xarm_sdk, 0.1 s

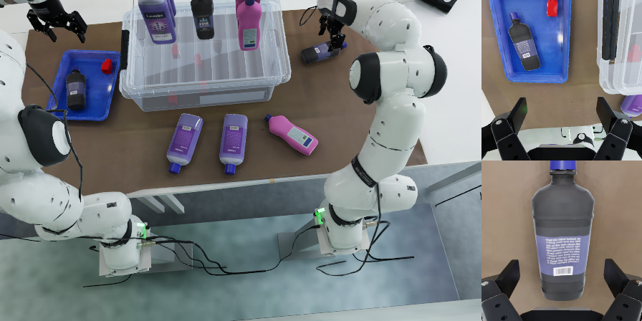R 673 -441 74, -3 13 -99, -97 -24 0, 88. L 543 460 332, -5 4 -100, -12 -99 -3, 87. Camera -195 -29 1110, 35 -2 -94, -9 -100 -1
right.set_servo_cartesian([672.8, -441.4, 73.5, 179.9, 7.9, -75.9])
right.set_gripper_position(850)
left.set_servo_cartesian([542.8, 460.0, 331.7, -178.4, 3.4, -7.0])
left.set_gripper_position(847)

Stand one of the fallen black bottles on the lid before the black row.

right.set_servo_cartesian([671.6, -440.5, 54.4, 179.9, 7.9, -75.9])
